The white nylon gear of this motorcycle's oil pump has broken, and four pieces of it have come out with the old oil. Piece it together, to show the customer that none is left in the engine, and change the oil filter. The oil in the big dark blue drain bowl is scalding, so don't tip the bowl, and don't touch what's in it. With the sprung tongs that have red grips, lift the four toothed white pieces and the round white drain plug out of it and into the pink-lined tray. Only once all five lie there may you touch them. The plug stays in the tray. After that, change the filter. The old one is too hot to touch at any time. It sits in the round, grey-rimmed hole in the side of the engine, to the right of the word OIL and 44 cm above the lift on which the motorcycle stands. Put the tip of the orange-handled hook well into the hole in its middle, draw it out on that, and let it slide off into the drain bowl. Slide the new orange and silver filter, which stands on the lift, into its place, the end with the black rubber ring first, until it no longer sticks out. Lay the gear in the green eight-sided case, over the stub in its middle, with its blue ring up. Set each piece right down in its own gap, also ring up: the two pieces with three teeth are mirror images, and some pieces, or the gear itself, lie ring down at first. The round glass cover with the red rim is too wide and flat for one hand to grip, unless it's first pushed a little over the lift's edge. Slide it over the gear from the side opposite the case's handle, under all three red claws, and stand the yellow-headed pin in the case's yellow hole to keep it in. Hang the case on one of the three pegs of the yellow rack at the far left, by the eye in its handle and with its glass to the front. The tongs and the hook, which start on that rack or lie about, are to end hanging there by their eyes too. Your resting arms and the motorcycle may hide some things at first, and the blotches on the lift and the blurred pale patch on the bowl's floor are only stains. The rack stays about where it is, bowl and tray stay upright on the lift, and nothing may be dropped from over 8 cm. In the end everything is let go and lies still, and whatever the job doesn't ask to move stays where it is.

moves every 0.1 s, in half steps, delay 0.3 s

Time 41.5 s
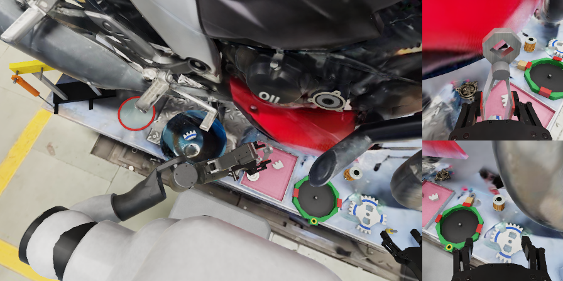C573 R621679243495558581600502505072e558653148 L543688297587536534534507406041e411665242

L532546482494494500490
L509540495
L505532494e509500487
L501516498e505500488
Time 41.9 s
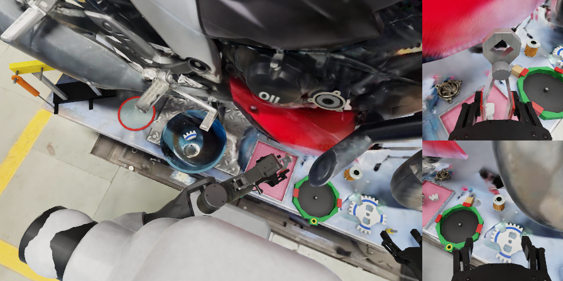C573 R621679243495558581600502505072e558653148 L556698291582539543547499412041e426671234

L501508498
hold
hold
hold
